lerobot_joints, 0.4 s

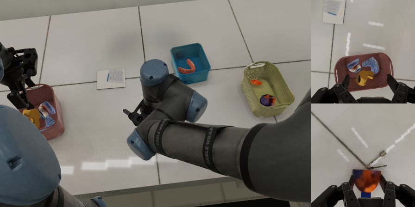R joints -39 -112 -114 -45 90 -94, 440 27 12, 0 0 -100, 59 81 0, 62. L joints -56 -92 -112 -69 86 110, 464 428 163, 0 -9 -100, -97 -24 2, 88. Camera 8 -11 855, 53 5 -85, 3 -100 -4
{"right_j1.pos": -39.2, "right_j2.pos": -111.7, "right_j3.pos": -113.7, "right_j4.pos": -44.7, "right_j5.pos": 89.8, "right_j6.pos": -93.6, "right_grip.pos": 71, "left_j1.pos": -56.2, "left_j2.pos": -91.6, "left_j3.pos": -111.9, "left_j4.pos": -69.4, "left_j5.pos": 85.9, "left_j6.pos": 109.8, "left_grip.pos": 100}

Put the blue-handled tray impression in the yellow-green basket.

{"right_j1.pos": -39.7, "right_j2.pos": -106.0, "right_j3.pos": -111.0, "right_j4.pos": -53.1, "right_j5.pos": 89.9, "right_j6.pos": -89.4, "right_grip.pos": 26, "left_j1.pos": -60.4, "left_j2.pos": -88.8, "left_j3.pos": -110.6, "left_j4.pos": -82.0, "left_j5.pos": 71.1, "left_j6.pos": 107.3, "left_grip.pos": 100}
